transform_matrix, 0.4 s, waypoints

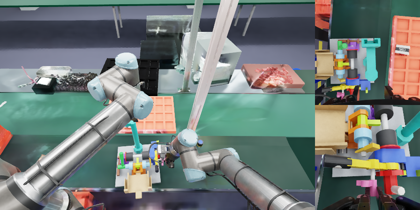R 352 -13 99, 14 26 -95, 98 10 17, 14. L 450 143 341, 1 -1 -100, 99 13 1, 48. Camera -59 10 974, 68 4 -73, 5 -100 0
right matrix: -0.141 0.980 0.141 0.352 0.959 0.100 0.264 -0.013 0.245 0.172 -0.954 0.099; gripper: 0.014
left matrix: -0.127 0.992 0.010 0.450 0.992 0.127 -0.012 0.143 -0.013 0.009 -1.000 0.341; gripper: 0.048

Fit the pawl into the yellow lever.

right matrix: -0.142 0.980 0.140 0.351 0.961 0.102 0.259 -0.009 0.239 0.171 -0.956 0.099; gripper: 0.000
left matrix: -0.125 0.992 0.012 0.450 0.992 0.125 -0.011 0.143 -0.013 0.011 -1.000 0.341; gripper: 0.047
